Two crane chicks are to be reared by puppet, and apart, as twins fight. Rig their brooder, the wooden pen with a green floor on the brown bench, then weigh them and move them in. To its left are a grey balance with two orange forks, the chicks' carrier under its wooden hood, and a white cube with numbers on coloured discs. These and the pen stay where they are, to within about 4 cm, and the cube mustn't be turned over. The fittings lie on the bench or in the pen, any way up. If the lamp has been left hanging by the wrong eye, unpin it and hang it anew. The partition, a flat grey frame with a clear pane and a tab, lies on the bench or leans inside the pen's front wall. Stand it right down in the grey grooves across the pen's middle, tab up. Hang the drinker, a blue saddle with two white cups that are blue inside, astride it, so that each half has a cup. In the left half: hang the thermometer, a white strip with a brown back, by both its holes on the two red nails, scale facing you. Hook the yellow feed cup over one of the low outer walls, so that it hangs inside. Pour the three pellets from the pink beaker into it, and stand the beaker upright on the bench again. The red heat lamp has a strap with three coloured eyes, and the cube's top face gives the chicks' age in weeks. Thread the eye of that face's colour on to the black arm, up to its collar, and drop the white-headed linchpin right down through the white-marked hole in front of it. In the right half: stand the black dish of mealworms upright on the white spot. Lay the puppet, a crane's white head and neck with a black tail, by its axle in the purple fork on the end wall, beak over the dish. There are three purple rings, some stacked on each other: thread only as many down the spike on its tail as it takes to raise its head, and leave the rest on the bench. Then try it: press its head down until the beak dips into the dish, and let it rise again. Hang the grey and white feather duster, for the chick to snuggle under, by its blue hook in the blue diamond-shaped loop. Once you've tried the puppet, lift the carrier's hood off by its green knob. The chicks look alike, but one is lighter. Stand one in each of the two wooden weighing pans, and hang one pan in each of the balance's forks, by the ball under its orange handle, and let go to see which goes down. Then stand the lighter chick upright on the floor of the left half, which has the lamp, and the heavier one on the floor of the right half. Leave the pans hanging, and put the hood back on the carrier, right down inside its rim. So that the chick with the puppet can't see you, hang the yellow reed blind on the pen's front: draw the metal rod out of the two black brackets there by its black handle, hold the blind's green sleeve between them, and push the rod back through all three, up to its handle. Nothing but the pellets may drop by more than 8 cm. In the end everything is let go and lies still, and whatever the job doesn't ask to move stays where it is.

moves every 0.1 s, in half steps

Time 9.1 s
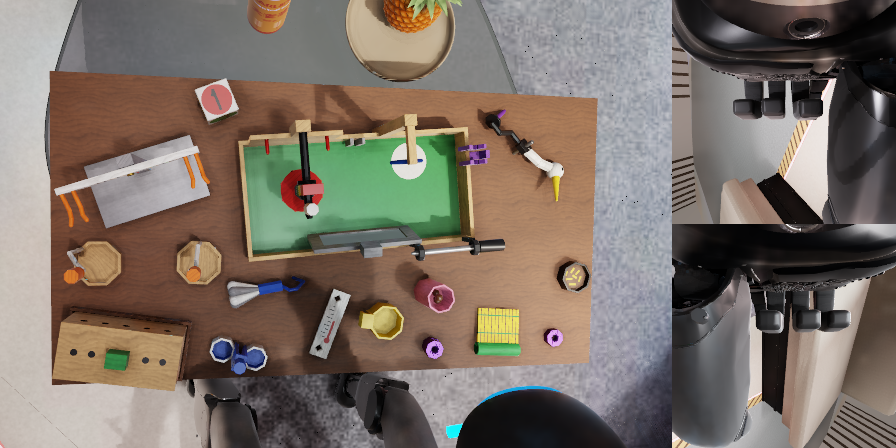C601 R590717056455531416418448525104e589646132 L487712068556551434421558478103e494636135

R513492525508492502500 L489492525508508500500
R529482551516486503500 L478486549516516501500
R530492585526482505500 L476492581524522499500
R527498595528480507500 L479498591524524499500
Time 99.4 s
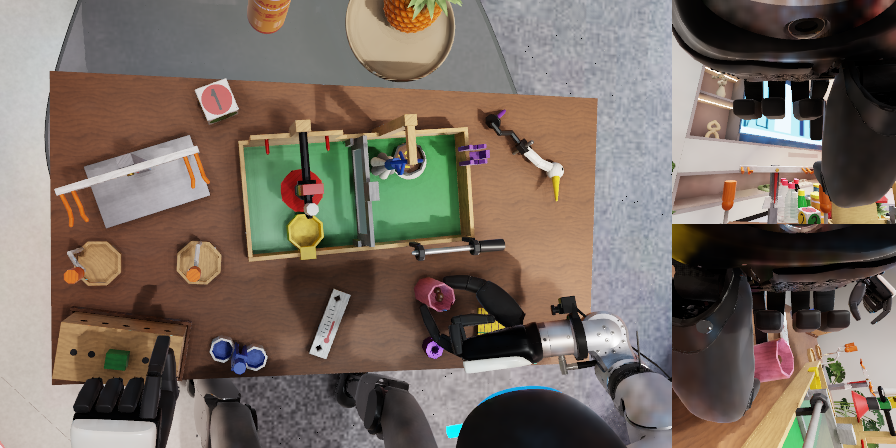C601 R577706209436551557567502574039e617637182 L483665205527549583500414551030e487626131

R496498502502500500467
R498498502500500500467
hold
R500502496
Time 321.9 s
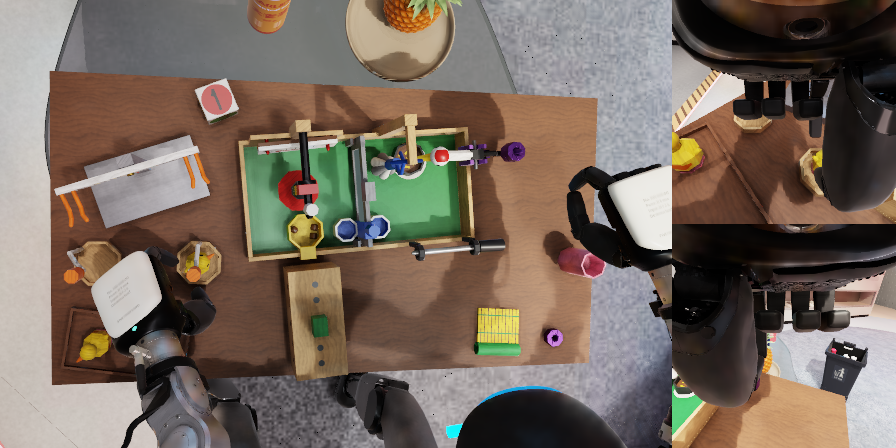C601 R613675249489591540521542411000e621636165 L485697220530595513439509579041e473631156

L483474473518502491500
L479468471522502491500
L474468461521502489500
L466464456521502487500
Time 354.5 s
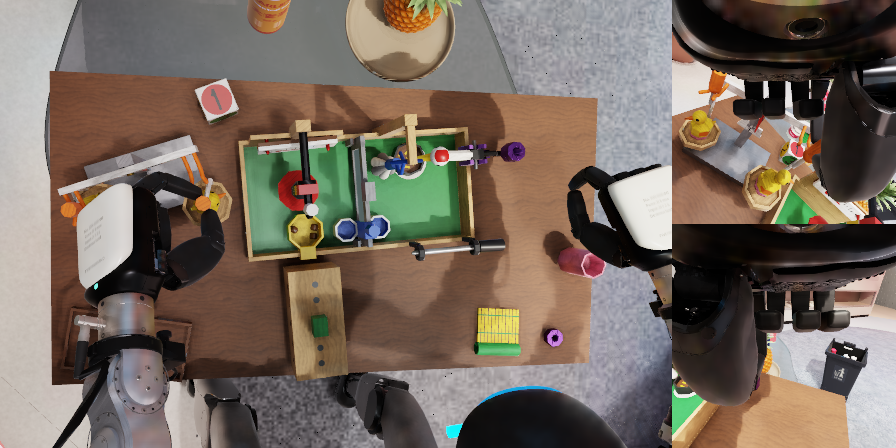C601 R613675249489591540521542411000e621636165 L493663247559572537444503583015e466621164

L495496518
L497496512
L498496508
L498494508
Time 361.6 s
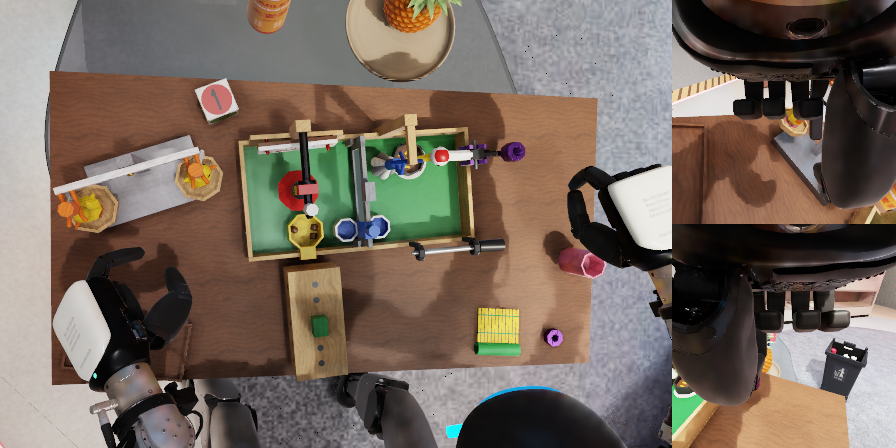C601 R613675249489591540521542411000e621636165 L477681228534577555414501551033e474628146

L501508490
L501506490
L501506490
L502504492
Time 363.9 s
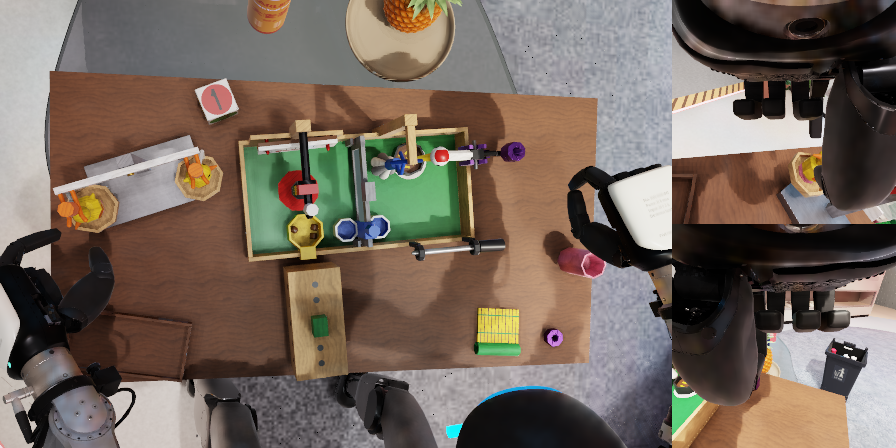C601 R613675249489591540521542411000e621636165 L454681235528573562409500541038e472628151

L489506523
L493506520
L493506516
L493506516
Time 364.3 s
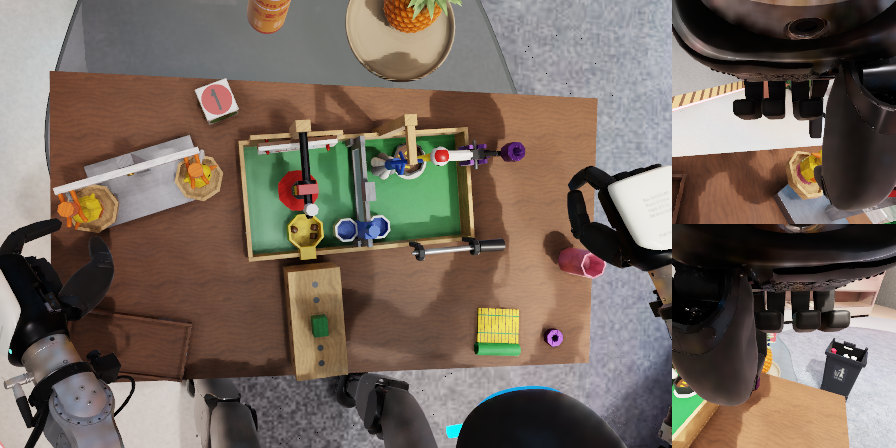C601 R613675249489591540521542411000e621636165 L454683237529573562409501541038e472630154

L495504518
L495502518502498500500
L493500512
L490496506
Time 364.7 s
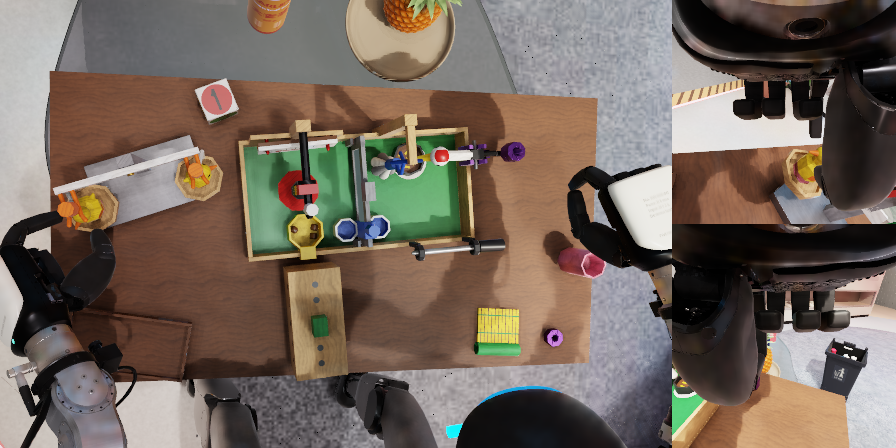C601 R613675249489591540521542411000e621636165 L454685239529572563409501541038e472631156

L492496504
L494494504
L494494504
L494494504
L494494504
L496494504
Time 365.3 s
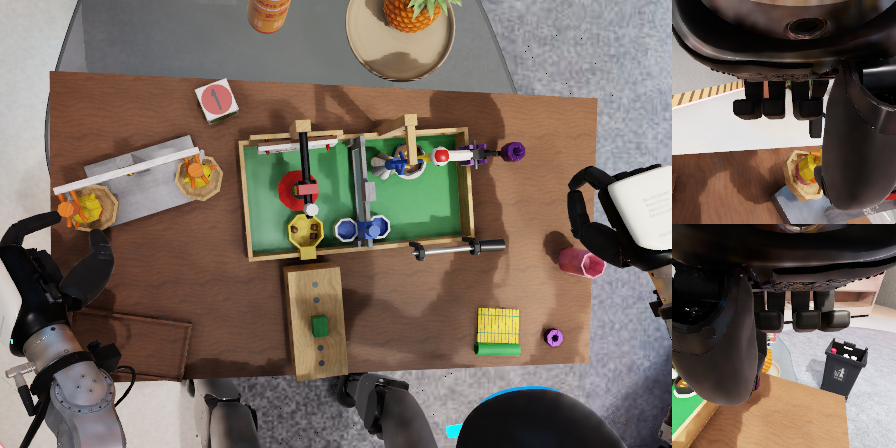C601 R613675249489591540521542411000e621636165 L454685239528572563409501541038e472631156

L498494504
L498496502
hold
hold
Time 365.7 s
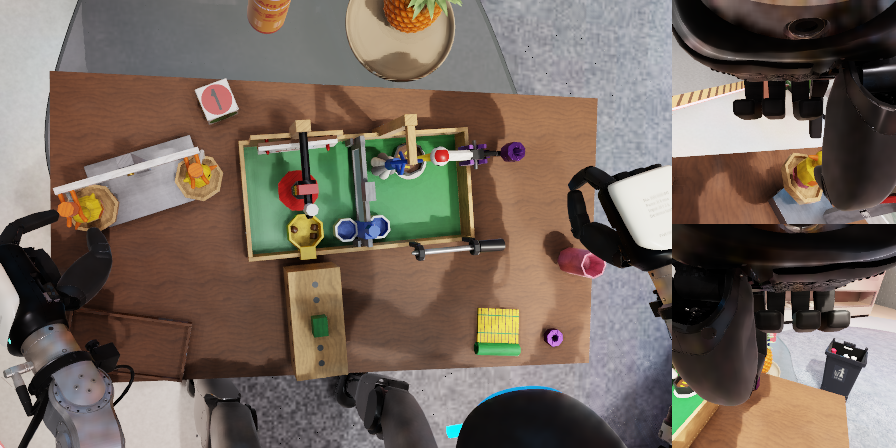C601 R613675249489591540521542411000e621636165 L453684240528572563409500541038e472631156

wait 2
L504508506
L507514512
L506518510
L504518502
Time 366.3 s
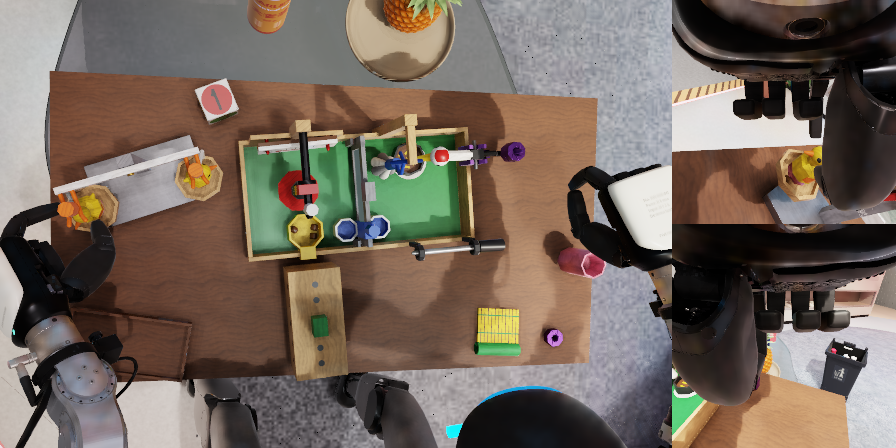C601 R613675249489591540521542411000e621636165 L454685242529572564409501540038e472632158

L502516502
L506516506
L508518508498502502500
L508518506
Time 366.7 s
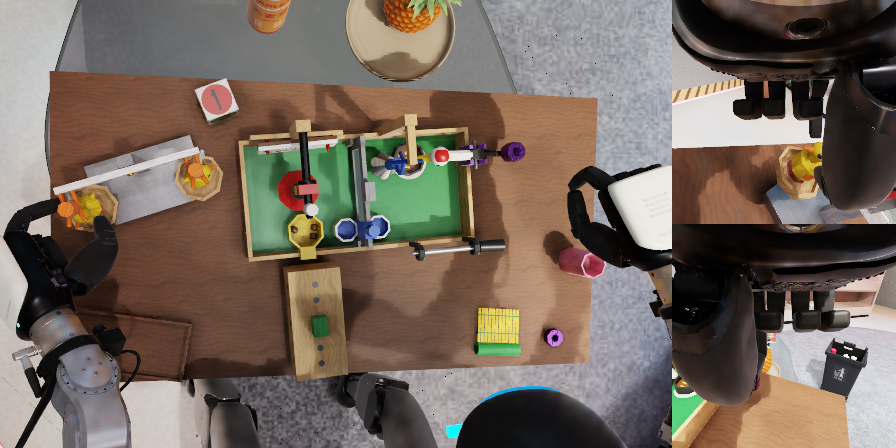C601 R613675249489591540521542411000e621636165 L455687243529572563409501541038e473633159

L504514502
L502510500
L504506498
L504504498500502502495
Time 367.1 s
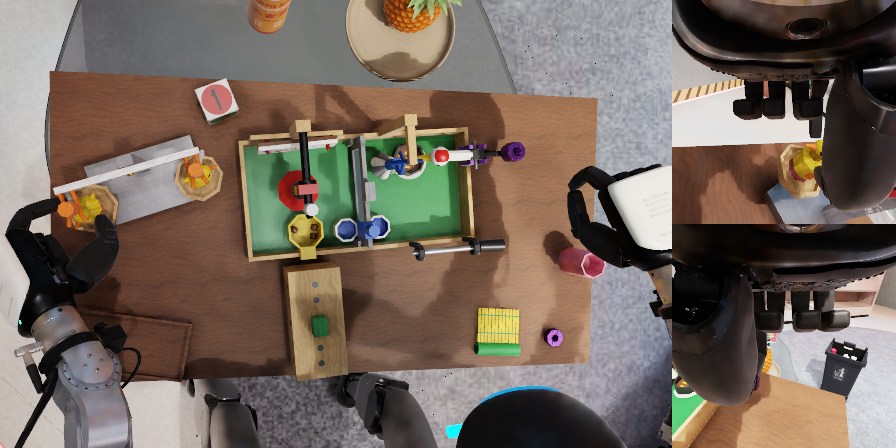C601 R613675249489591540521542411000e621636165 L455688244529572563409501541038e473633160

L504504500500502502495
L504504500500502500492
L504506498500500500495
L502502498500500500492
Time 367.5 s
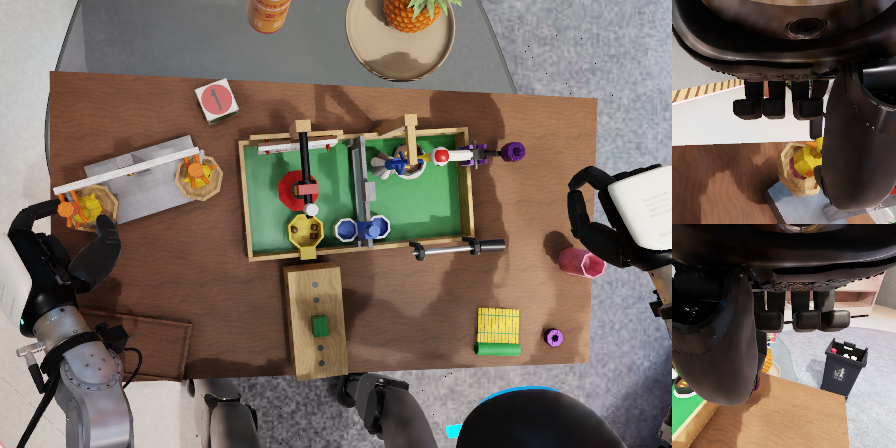C601 R613675249489591540521542411000e621636165 L455688244529572563409500541033e473634160

L500502500500500500495
L500500500500502500492
L500500500500500500492
L500500500500500500492
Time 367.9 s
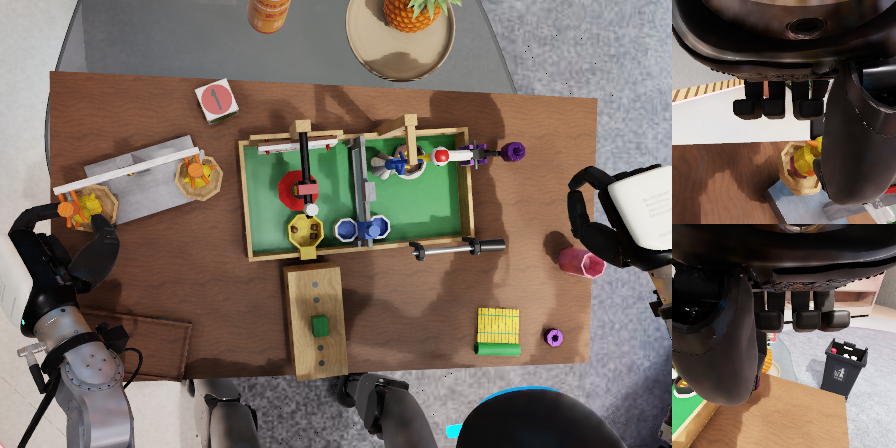C601 R613675249489591540521542411000e621636165 L455689244529572563409500541019e473634160

L500500500500500500493
L500500500500500500495
L500500500500500500495
L500500500500500500495
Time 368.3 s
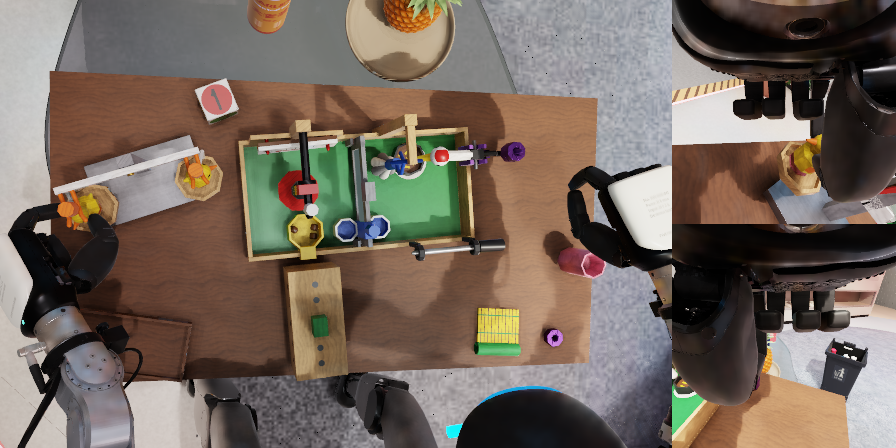C601 R613675249489591540521542411000e621636165 L455689244529572563409500541016e473634160

L500500500500500500495
L500500500500500500506
hold
hold
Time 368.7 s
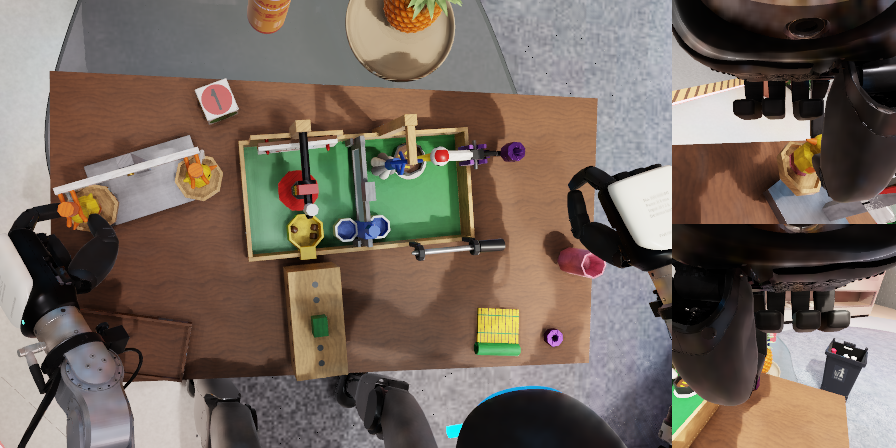C601 R613675249489591540521542411000e621636165 L455689244529572563409500541016e473634160

hold
L500488500
L500476500
L502470498
L506468496
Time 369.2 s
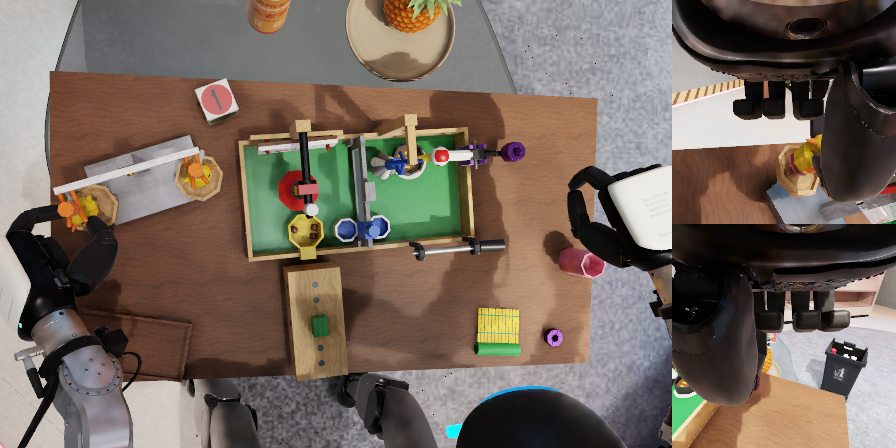C601 R613675249489591540521542411000e621636165 L456686243529573562409500542016e473632158

L513478485
L517484477
L524486467
L532486460
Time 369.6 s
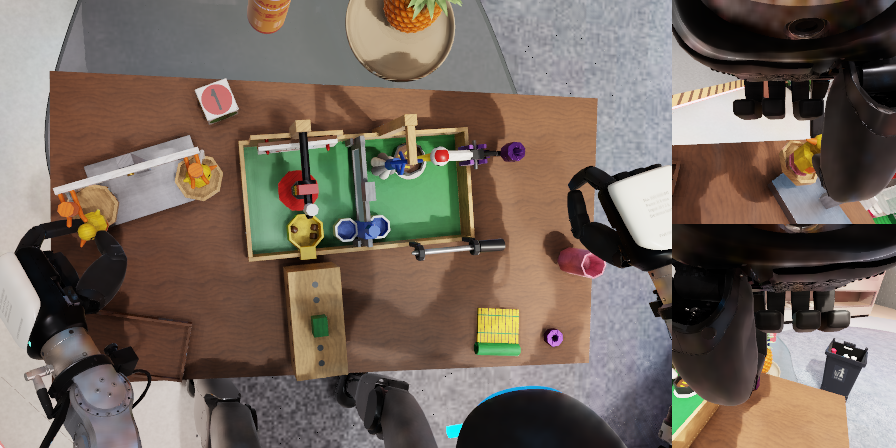C601 R613675249489591540521542411000e621636165 L459684237529573562409500542016e473631153

L544482462506506498500
L550478467510512498500
L565474479514520497500
L573474484516524497500
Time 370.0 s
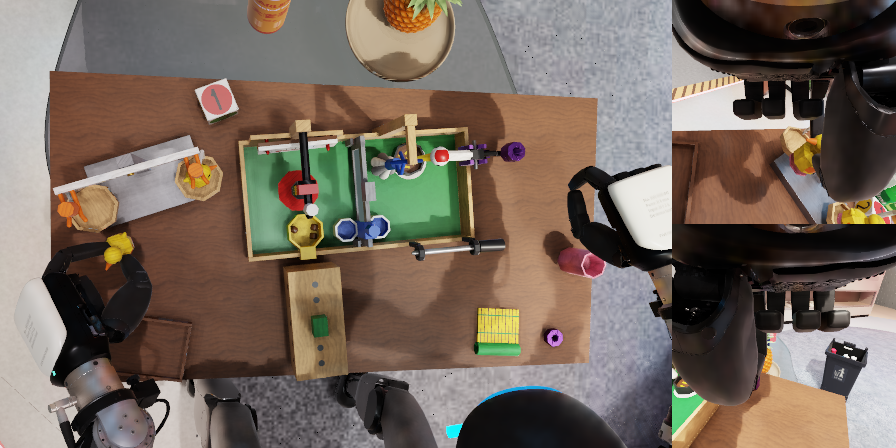C601 R613675249489591540521542411000e621636165 L468681231534570563413499549016e475628145

L570480488512522495500
L572488492506520496500
L580496498502522494500
L588500496500524494500
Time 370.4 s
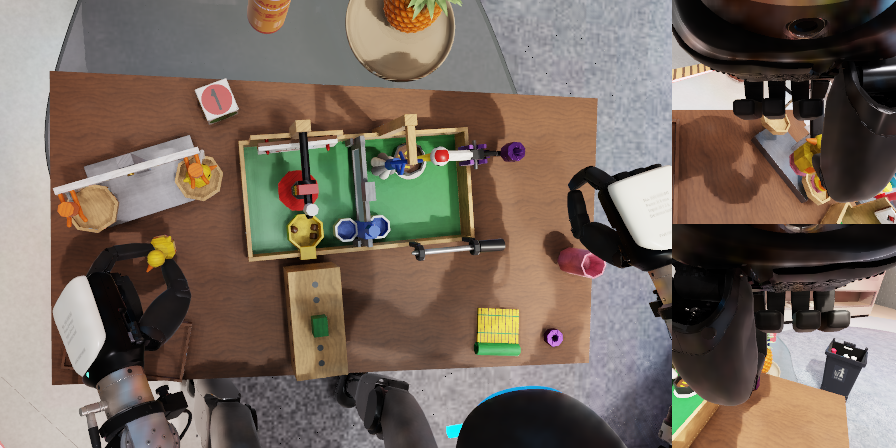C601 R613675249489591540521542411000e621636165 L481679230544567560420499560016e476627143

L558502495498516496500
L558508503496516496500
L567516511492516496500
L579522512488520497500
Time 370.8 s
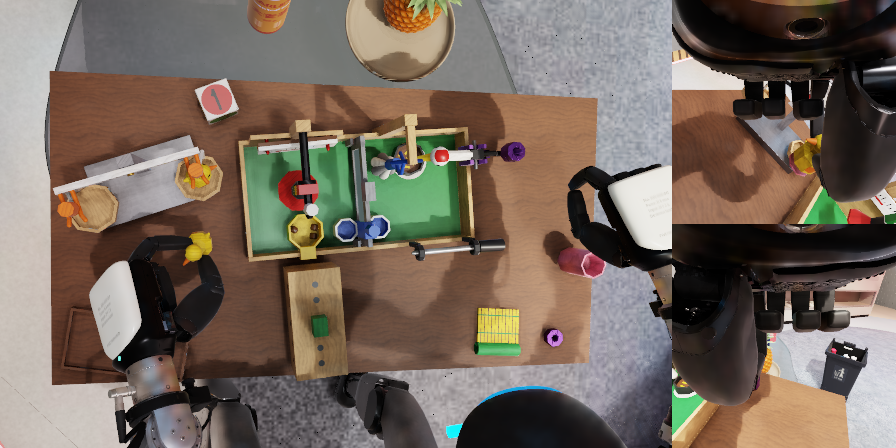C601 R613675249489591540521542411000e621636165 L492680232552567553427502569016e475628146

L554518501490512499500
L552524503488512497500
L561528509486514495500
L561530511486514495500
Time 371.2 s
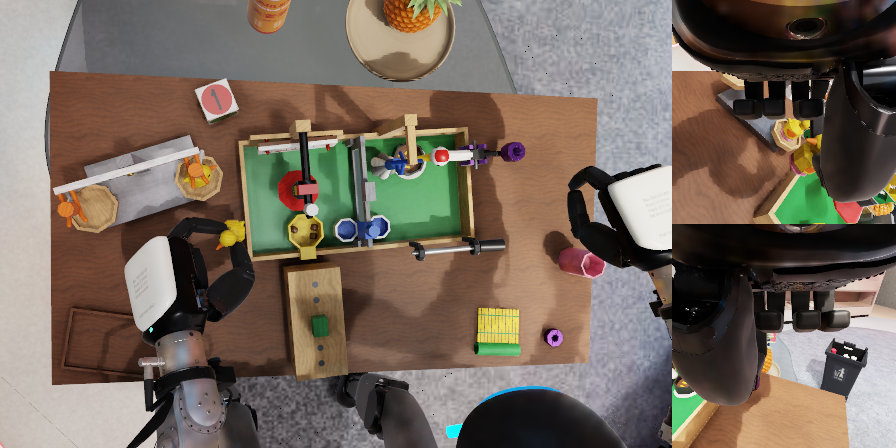C601 R613675249489591540521542411000e621636165 L502682236556569545434505575016e474632154

L550536501486512497500
L542534498486510499500
L536530500488510499500
L528522499492508498500
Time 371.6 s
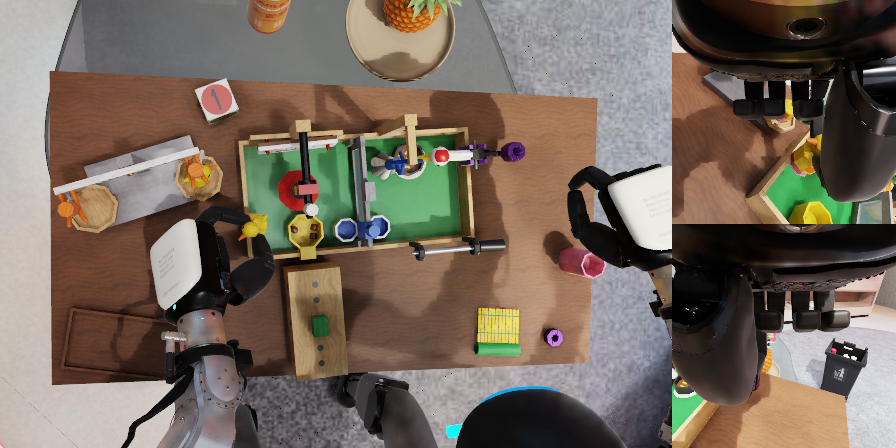C601 R613675249489591540521542411000e621636165 L508686238559571538438510578016e475636161

L524520497492506498500
L522516499494506498500
L522514501496506498500
L522514499496506498500
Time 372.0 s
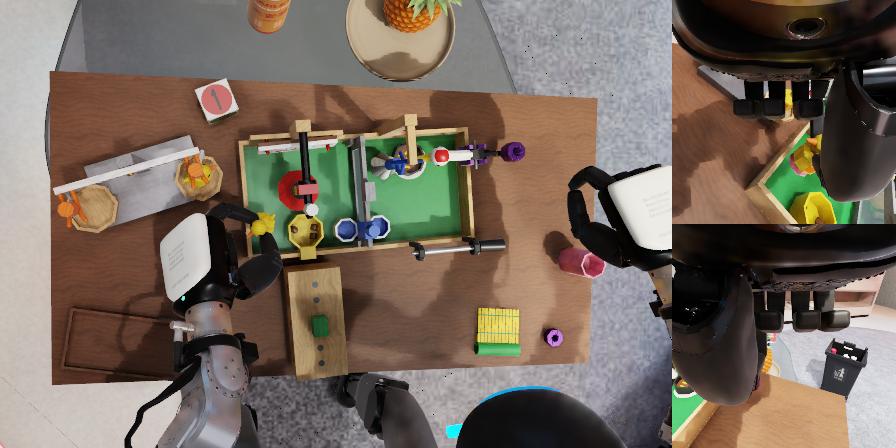C601 R613675249489591540521542411000e621636165 L511689238560572534440512579016e475637164

L522512503498506498500
L520510503498506498500
L516508501
L516504499
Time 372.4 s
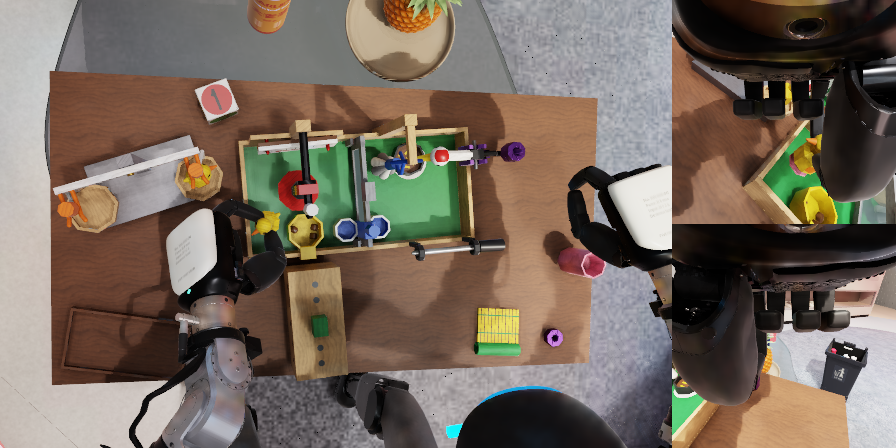C601 R613675249489591540521542411000e621636165 L512690239561573532442513580016e476638165

L512500499
L512500499
L512498501
L510498499
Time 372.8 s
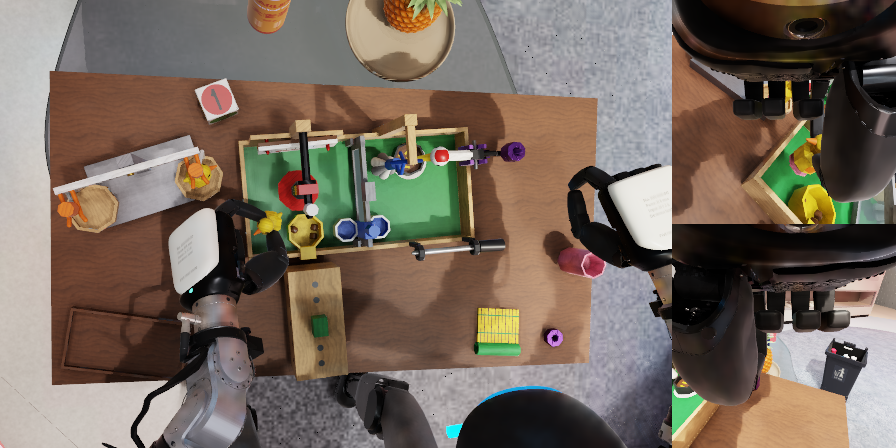C601 R613675249489591540521542411000e621636165 L513690239561572532442513581016e476638166

L508500500
L506500500
hold
hold
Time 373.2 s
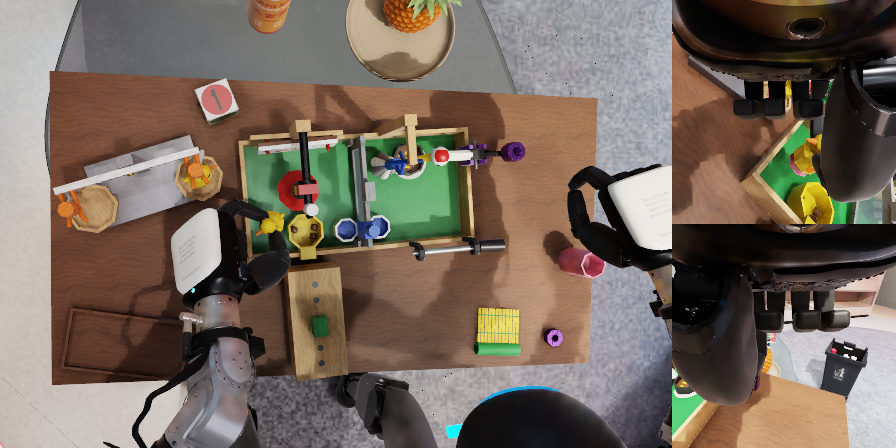C601 R613675249489591540521542411000e621636165 L514690239562572532443513581016e476638166

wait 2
L500502502498508502500
L500504504498514504500
L500506504498518506500
L500508502498518506500
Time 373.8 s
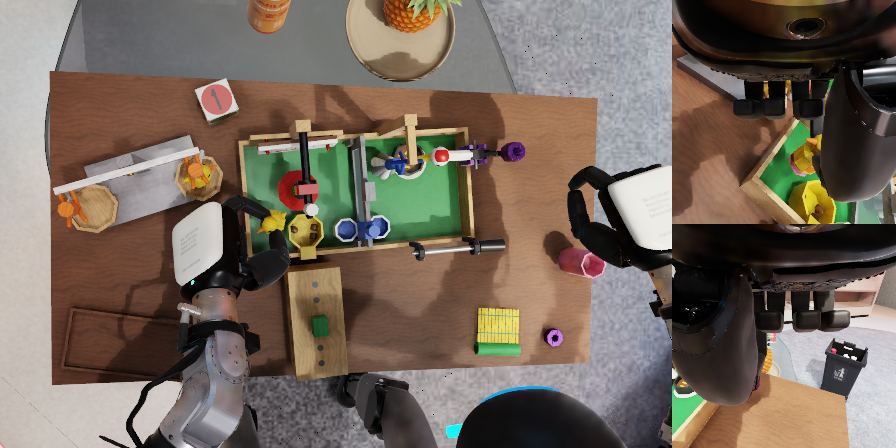C601 R613675249489591540521542411000e621636165 L514691239563574526449513585016e474636168

L498508504498518508500
L498508504498518508500
L498510504498518508500
L498514504498516506500
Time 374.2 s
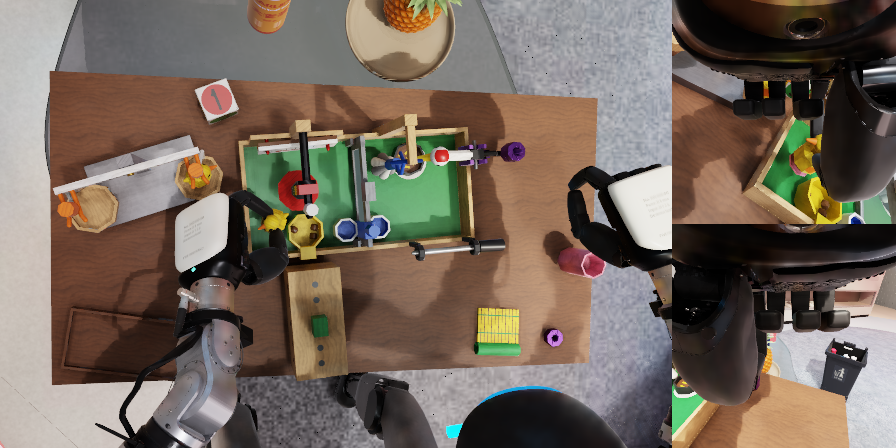C601 R613675249489591540521542411000e621636165 L515693240562576518459512590016e473634171

L496524504500510504500
L494530502
L494528502
L496522504
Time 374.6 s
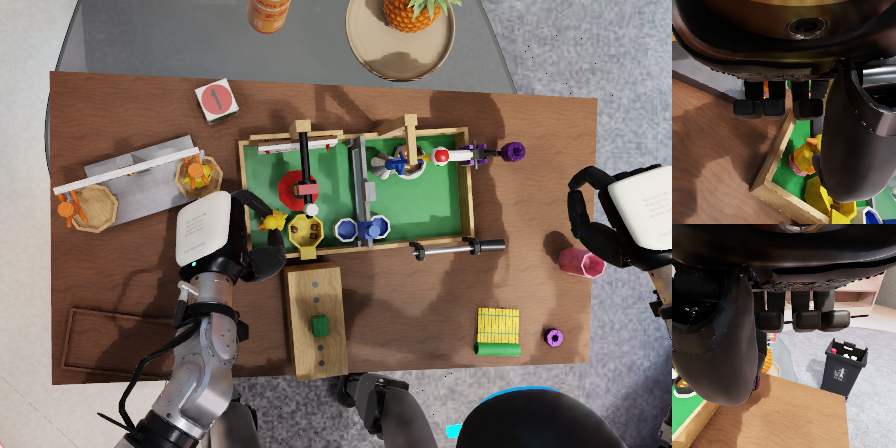C601 R613675249489591540521542411000e621636165 L515698239562577516462512592016e474635172

L496518504
L494516504
L496512504
L496512506
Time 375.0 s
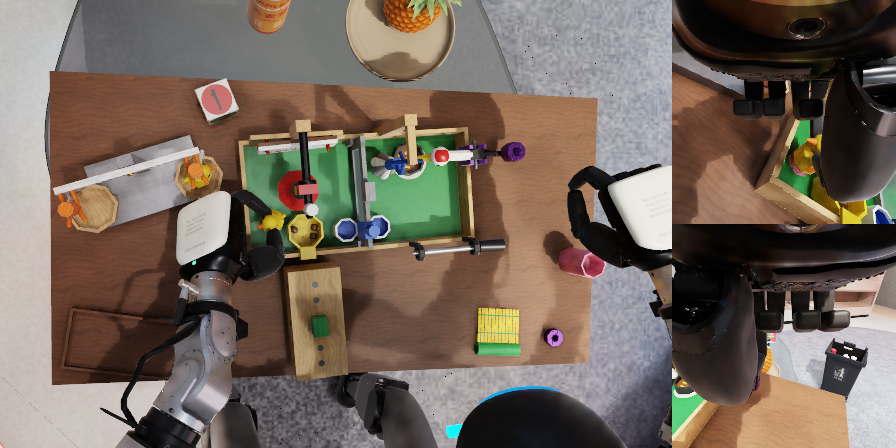C601 R613675249489591540521542411000e621636165 L515701239562577516462512592016e475636172

L496512504
L496510504
L496506502
L496506500
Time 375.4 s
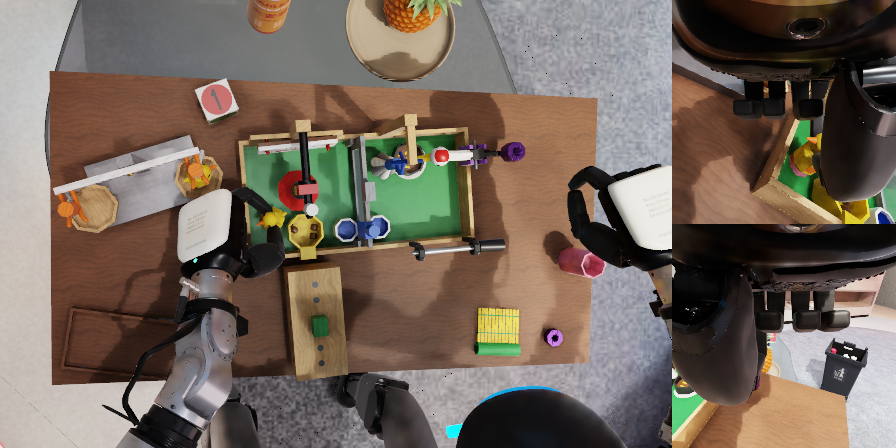C601 R613675249489591540521542411000e621636165 L515701240562577517462510592016e475637172

L496506498
L496506498
L494506498
L496506496
L496504496
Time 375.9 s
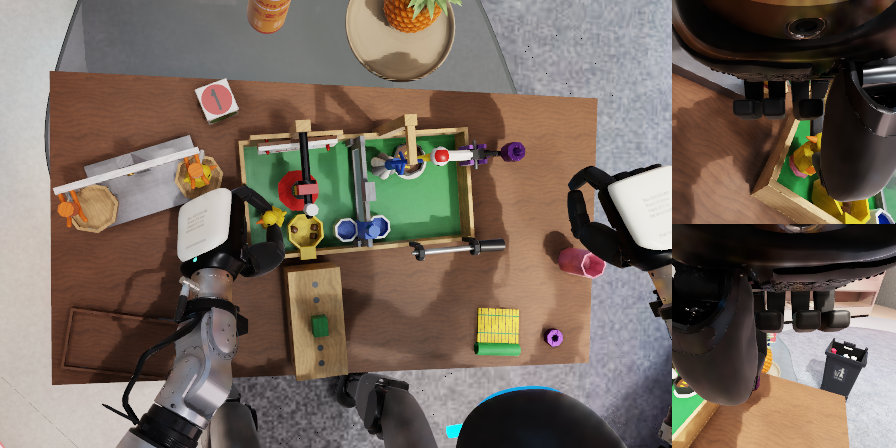C601 R613675249489591540521542411000e621636165 L515701241562577517462510592015e475637172

L496504496
L496504496
L496504496
L496504496
L496504496
L498504496
L498504498
L498504498
L498502498
hold
L500502498498500500529
L498502498498500500529
L500500500500500500514
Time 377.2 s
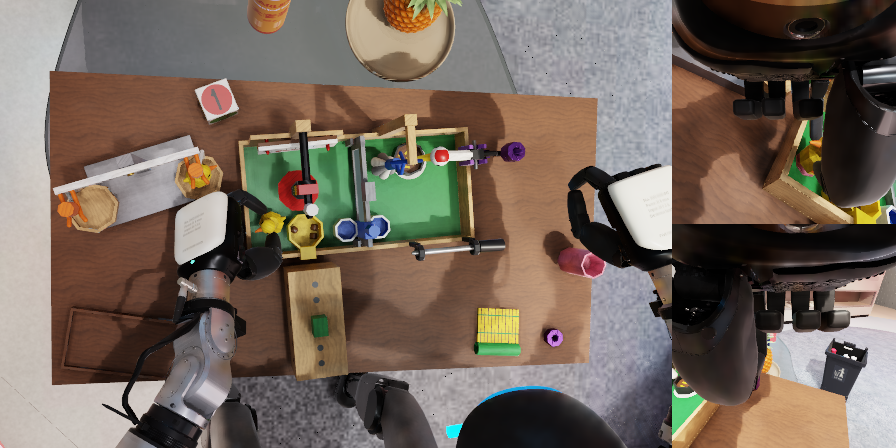C601 R613675249489591540521542411000e621636165 L514703239561578515461513591030e476637172

L506488510506502498505
L506488510
L506490510
L504490508
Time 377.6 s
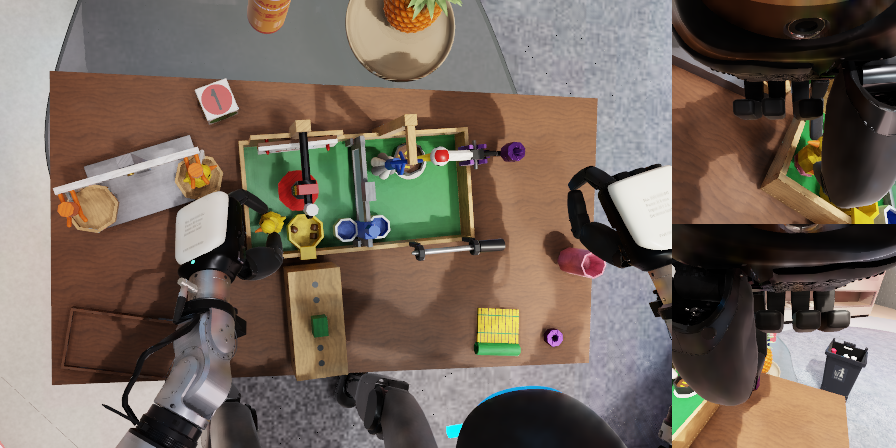C601 R613675249489591540521542411000e621636165 L514703239561577515461513591031e475637172

L504492508
L502494506
L488480499
L478466493
